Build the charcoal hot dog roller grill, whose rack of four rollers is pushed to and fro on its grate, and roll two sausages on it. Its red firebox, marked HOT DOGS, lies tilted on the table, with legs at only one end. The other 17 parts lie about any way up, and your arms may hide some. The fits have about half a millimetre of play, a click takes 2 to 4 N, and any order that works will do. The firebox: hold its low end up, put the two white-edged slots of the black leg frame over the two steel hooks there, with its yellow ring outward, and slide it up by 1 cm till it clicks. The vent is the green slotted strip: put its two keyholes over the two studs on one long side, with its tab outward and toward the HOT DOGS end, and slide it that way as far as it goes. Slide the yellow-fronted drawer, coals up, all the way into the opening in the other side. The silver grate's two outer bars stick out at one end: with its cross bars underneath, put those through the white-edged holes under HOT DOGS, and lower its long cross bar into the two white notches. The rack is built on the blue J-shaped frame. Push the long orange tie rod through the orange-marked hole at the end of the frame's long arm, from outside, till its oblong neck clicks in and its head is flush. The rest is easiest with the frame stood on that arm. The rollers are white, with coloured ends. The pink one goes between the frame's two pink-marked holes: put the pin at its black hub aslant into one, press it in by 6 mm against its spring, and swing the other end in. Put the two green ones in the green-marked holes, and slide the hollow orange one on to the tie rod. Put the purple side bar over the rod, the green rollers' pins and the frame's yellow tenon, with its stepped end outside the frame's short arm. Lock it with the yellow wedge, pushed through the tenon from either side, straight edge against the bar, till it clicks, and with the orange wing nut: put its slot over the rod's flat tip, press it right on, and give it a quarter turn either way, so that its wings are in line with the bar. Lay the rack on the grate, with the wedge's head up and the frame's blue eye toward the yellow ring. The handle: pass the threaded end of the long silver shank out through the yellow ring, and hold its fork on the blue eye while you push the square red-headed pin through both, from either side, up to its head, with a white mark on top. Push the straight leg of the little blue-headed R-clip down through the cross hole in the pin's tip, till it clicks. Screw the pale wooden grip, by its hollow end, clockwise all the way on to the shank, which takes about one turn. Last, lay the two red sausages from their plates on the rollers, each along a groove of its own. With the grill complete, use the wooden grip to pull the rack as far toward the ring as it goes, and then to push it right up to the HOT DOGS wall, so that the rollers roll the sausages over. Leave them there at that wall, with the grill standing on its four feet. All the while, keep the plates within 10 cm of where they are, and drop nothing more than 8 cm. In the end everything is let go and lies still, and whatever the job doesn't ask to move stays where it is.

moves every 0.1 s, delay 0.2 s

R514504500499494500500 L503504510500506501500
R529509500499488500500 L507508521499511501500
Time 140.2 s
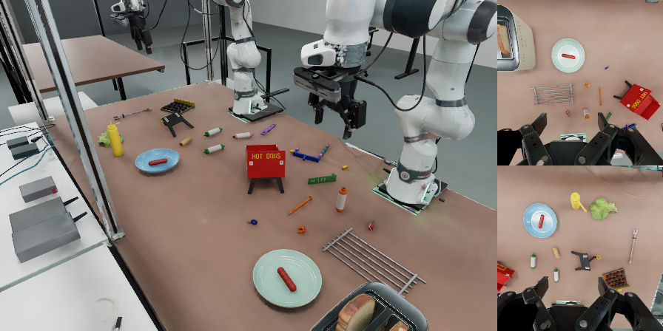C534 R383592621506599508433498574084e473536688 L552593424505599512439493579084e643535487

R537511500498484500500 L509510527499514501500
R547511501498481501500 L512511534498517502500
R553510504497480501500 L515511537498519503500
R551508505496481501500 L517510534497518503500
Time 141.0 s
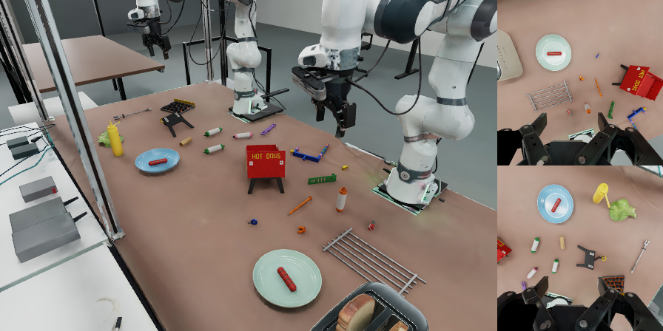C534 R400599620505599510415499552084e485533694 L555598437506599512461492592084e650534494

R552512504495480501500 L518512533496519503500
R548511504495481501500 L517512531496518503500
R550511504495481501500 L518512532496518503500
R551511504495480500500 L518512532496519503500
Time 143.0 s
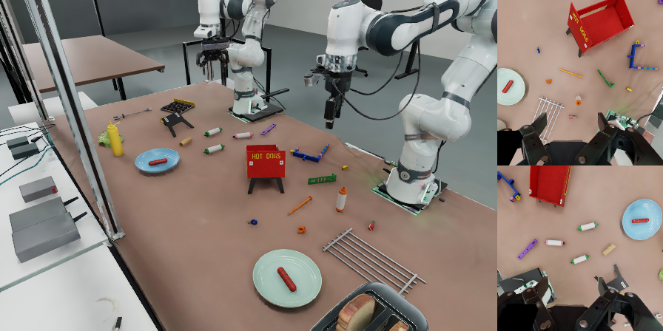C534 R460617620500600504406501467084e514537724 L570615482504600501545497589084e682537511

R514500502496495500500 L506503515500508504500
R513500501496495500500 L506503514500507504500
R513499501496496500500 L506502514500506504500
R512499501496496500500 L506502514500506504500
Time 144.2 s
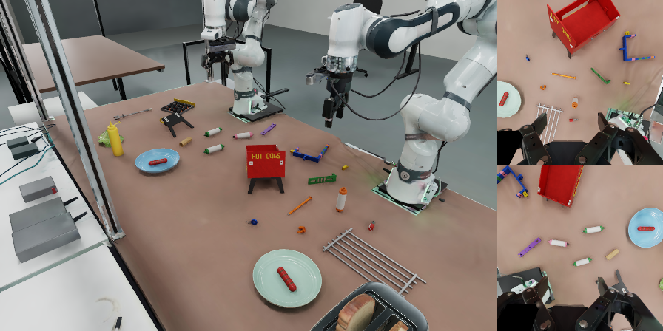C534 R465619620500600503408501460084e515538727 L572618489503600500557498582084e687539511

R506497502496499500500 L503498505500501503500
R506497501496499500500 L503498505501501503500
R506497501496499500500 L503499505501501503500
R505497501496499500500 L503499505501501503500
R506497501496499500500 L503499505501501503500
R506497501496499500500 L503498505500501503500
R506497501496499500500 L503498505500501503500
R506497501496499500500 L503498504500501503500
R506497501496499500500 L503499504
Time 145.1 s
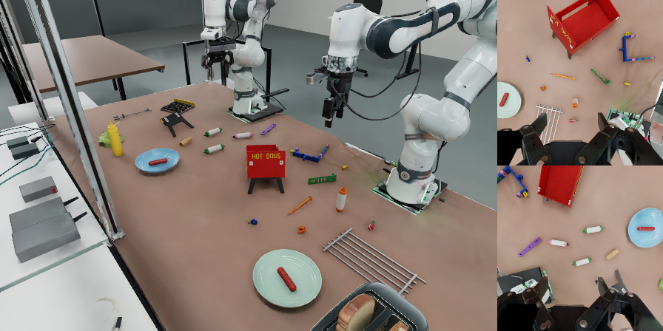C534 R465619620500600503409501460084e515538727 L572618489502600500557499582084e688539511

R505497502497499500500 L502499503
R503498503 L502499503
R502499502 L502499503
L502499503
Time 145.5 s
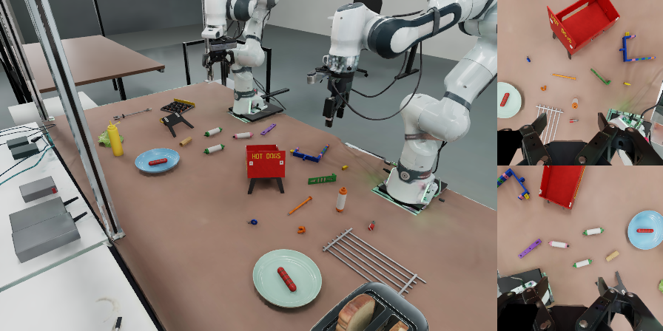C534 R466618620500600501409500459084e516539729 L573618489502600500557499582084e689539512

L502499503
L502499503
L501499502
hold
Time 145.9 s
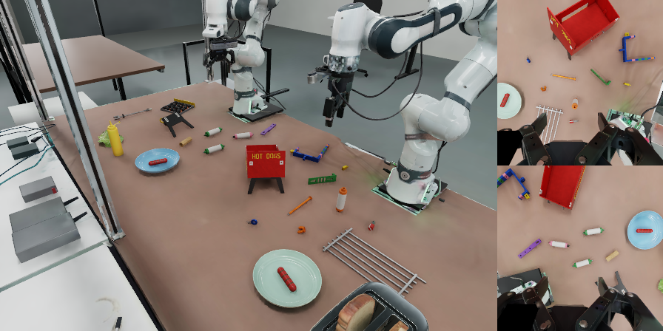C534 R466618621499600500409499459084e517540730 L573618489501600500558500582084e690540512

hold
hold
hold
hold
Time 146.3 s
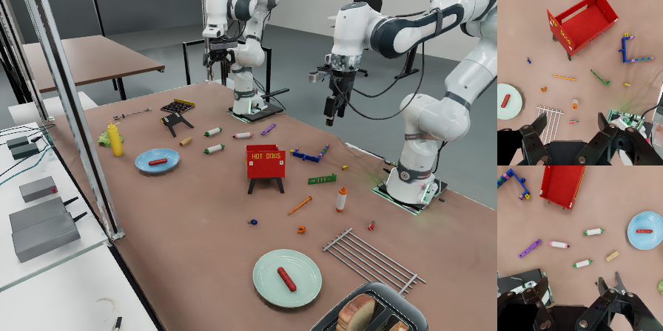C534 R466618621500600500409499459084e517540730 L573618490499600500558501581084e691540512

R498490499501502499500 L485501506502505500500
R496481498501504498500 L472502512503509500500
R495472498501506497500 L461503517504512500500
R492471499503510495460 L453506520504513499460
R488475500504514494460 L447507521505514498460
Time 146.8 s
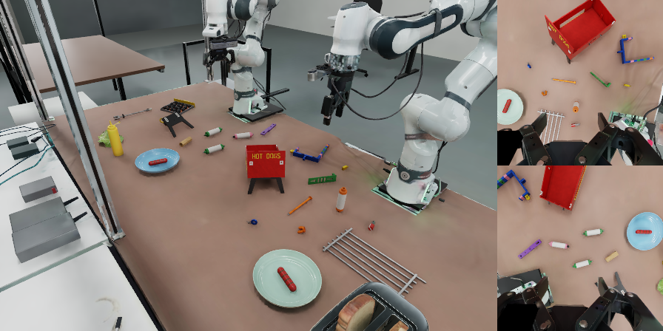C534 R466616620500600499409499459084e517540730 L571618492497600501562501578084e690540511

R486480499505516493460 L446507520505514498460
R484487497506518492472 L445509521505513498463
R482492496507519491487 L446510521505513498477
R481495495507520490500 L448511522505512498489
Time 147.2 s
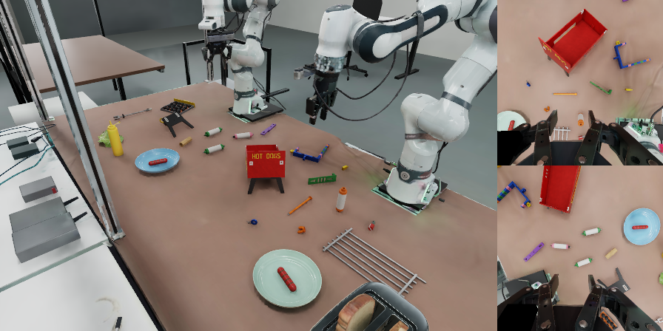C534 R464610621503600499405502468048e517539729 L559620498496600505573500569047e680536508

R480495495507520490500 L449513523504512498500
R480495495507520490500 L449515524504512499500
R481494495507520490500 L451517524504512499500
R481494496508520490500 L452519525505512499500
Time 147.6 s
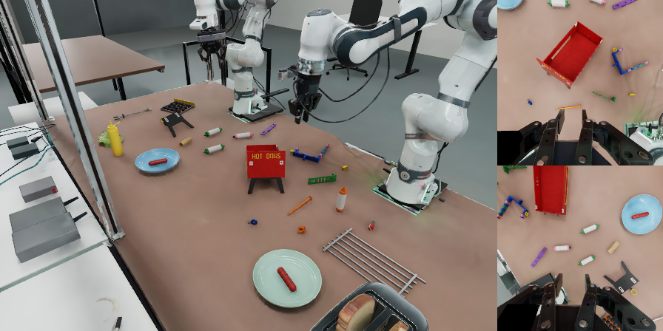C534 R460609620510600501402510484040e515537723 L546623505496599509581498559030e667533505

R480494496508520490500 L453521526505512499500
R479494496508520490500 L453522525504511499500
R478494496507520490500 L454524526504511499500
R478494497508520490500 L455526527504511499500
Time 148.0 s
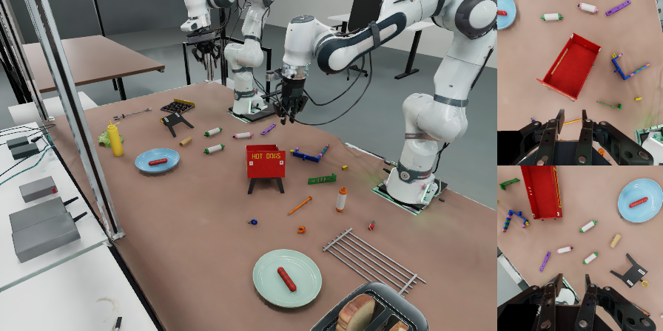C534 R456608620517598503402517501040e511535718 L535628513495599513588498548030e655533503

R478494498508520490500 L456527527504511499500
R477494498508520489500 L457529528504510499500
R477494498508520489500 L458531528504510499500
R476494498508519489500 L460532528504510499500
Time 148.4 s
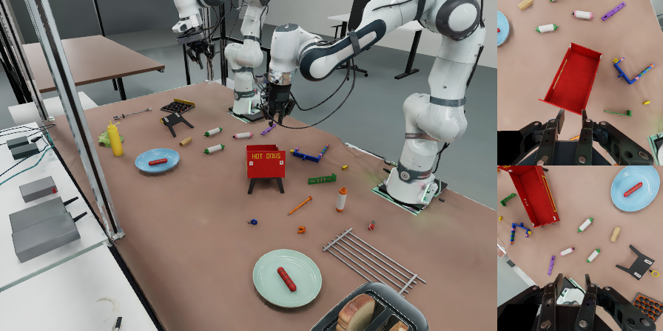C534 R451608619525597503405524519040e507533713 L525634521496599517592498538030e643535502

R475495499508519490500 L461534529504510499500
R475495499508519490500 L462535529504509499500
R475495499508519490500 L464535529504509499500
R474495500508519489500 L465537529504509499500
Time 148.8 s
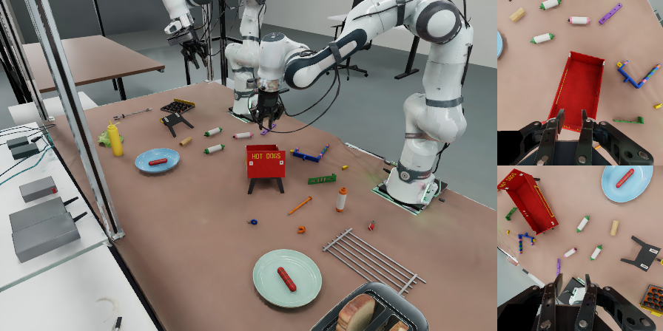C534 R446607620533594502412530535040e502532708 L516642529496598520596498528030e632538502

R473495501509519489500 L466539529503509500500
R473496502509519489500 L468539528503509500500
R471496502509520488500 L470541528503509500500
R469496503509521487500 L471542527502509500500
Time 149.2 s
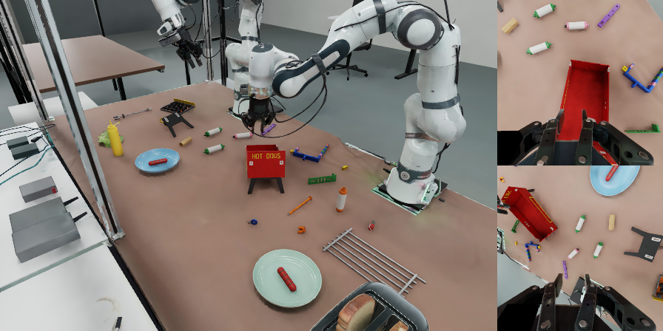C534 R440606620541591500421535551040e496532704 L509651538497597523598499519030e621542503

R472496503509518489500 L475537522502507499500
R469497505510520488500 L476537520501506499500
R466497505510522487500 L477537519501507500500
R462497508511524485500 L479534516500506500500
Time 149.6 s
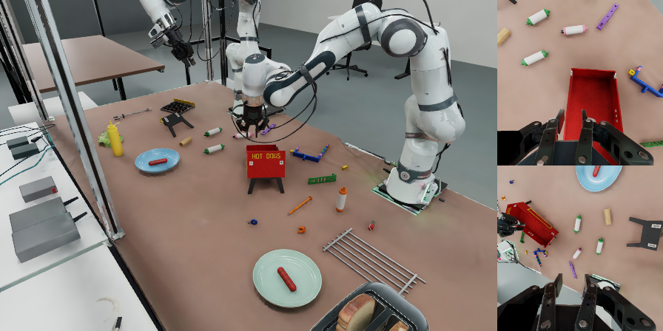C534 R433605621549587496435539565040e490532700 L504660546498596526599499511030e612548504

R459497510511525484500 L482532513499506500500
R456498513511525483500 L486524506499504499500
R455498514512524482500 L488518501498502499500
R455499516512524482500 L490512497
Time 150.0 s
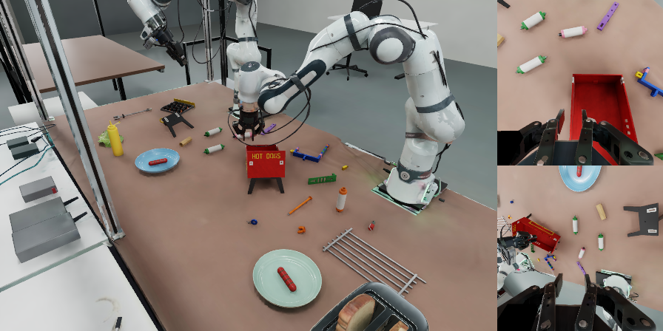C534 R425605624557582490455541580040e482533697 L501667552498596528600500506030e606552505

R455499517512524482500 L491510496
R455500519512523482500 L493510496
R455500522512523481500 L493511496
R454501525512522481500 L494511496
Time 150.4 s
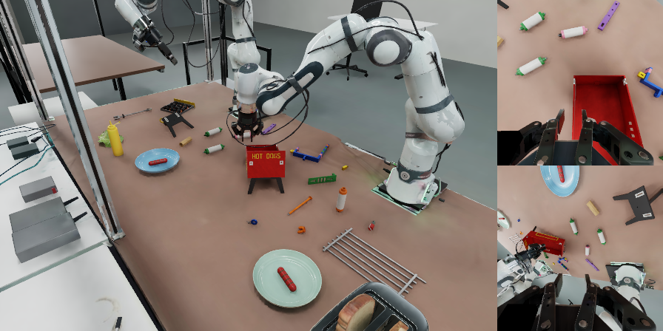C534 R414604628565573481482540590040e472535694 L499668553498596528600500505030e605554505

R454502528512522480500 L494511496
R454503531512521480500 L494511496
R455504532512521480500 L494511495
R466504524510515484500 L494511495
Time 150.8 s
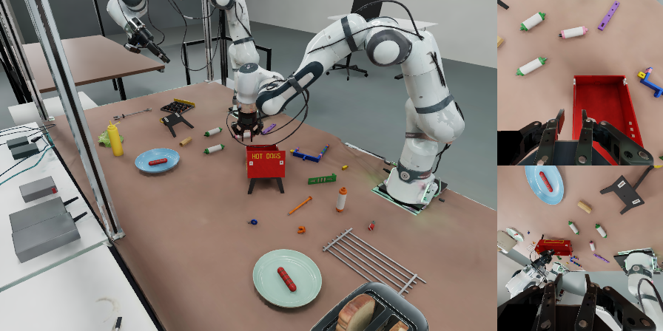C534 R402604636571564470508534594040e462539693 L499668553498596528600501505030e605554505

R467504526509514484500 L494511496
R468504528510515483500 L495509497
R473503525509512485500 L495508497
R471505531509513484500 L496508497
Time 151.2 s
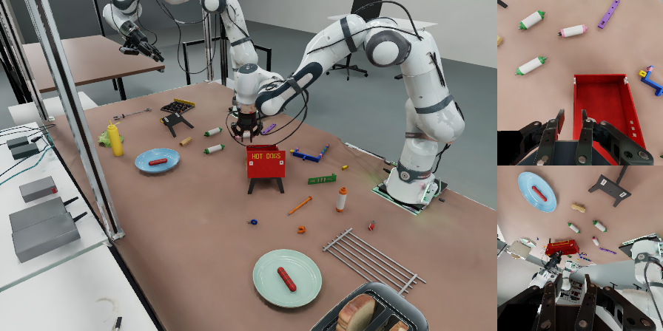C534 R393605643574555461528527592040e452543693 L499669553498596528600501504030e604554505

R469506535509514483500 L496508497
R473506530508512484500 L496508497
R472508535508512483500 L496508497
R472511537508512482500 L496508497
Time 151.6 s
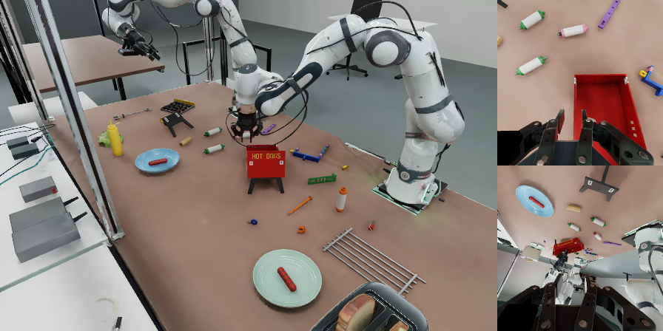C534 R386605651574548453544518588040e445548695 L499669553498596528600501504030e604554505

R472521534508511483500 L496508497
R473531531507509485500 L496507497
R478542522506506488500 L498505498
R482548513505503490500 L499502498
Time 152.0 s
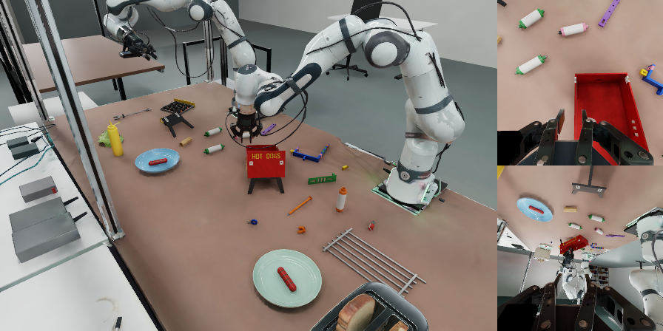C534 R379608660573541445556510582040e438553699 L498670553498596527600501504030e603555505

R486549507504502492500
R487552504504501494500 L502498498
R488553504503500496500 L502498498
R490554504503500497500 L502499498
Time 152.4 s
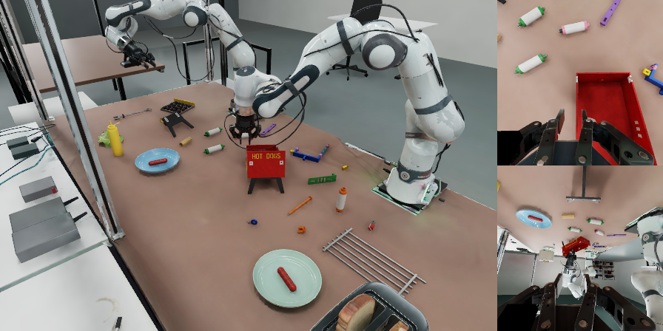C534 R375620664573536442560504580040e432560700 L497671553499596527600500504030e602556505

R492542504503499498500 L503499498
R494543504503499498500 L503499498
R496546504503499498500 L503499498
R497552504503499498500 L503499498
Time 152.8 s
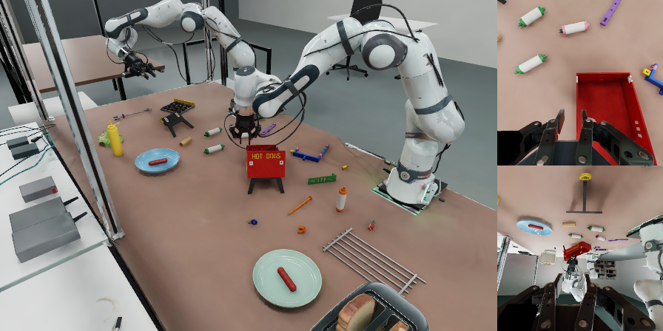C534 R373633663573535441562503579040e427565699 L497671553499596527600500504030e602556505

R499543505503498498500 L503499498
R502546505503498497500 L502499498
R504549506503498497500 L501498499
R505554506504497498500 L501498499
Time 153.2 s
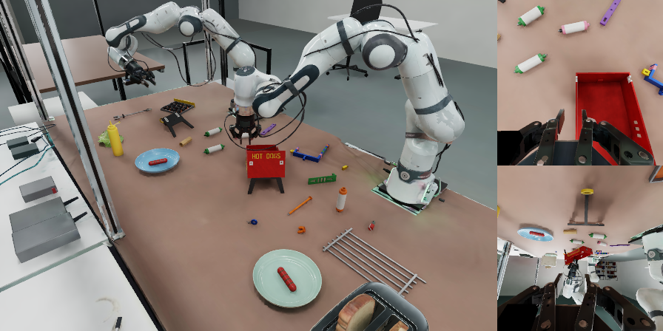C534 R371644663572536441562504578040e424569699 L498671553499596527600500504030e602556505

R506545507503497498500 L501498499
R509547507504497498500 L501499499
R510549508504496498500
R512552509504496498500
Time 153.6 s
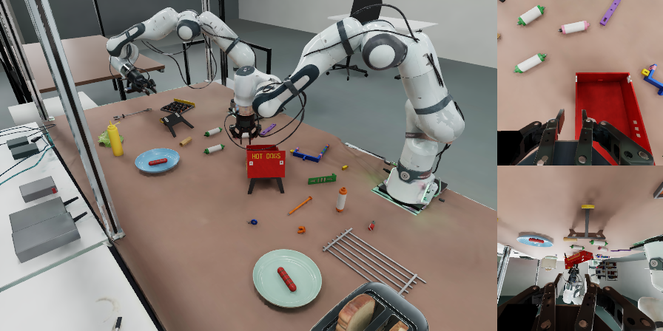C534 R371655663572535440563504578040e422574698 L498671552499596527600499505030e602556505

R512541509504496497500 L501499499
R513539510504496497500
R513536510504496498500
R512534510505496498500
